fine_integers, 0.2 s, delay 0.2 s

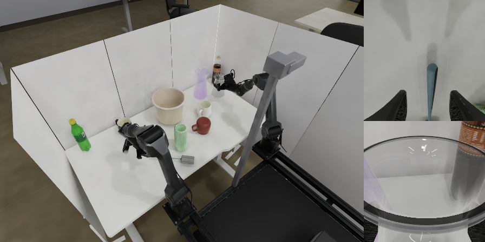R 533 -411 124, 95 -2 -33, -2 -100 1, 76. L 319 285 79, -15 -34 -93, 76 -64 11, 38. Camera -351 527 1049, 57 -39 -72, -57 -82 0
53327,-41125,12400,25447,-183,18160,7626,31932,28464,7915,25995,11846,-4096,3837

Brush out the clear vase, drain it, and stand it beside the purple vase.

53572,-41597,12119,25001,-318,18807,3596,31936,28461,7915,25993,11845,-4095,3956
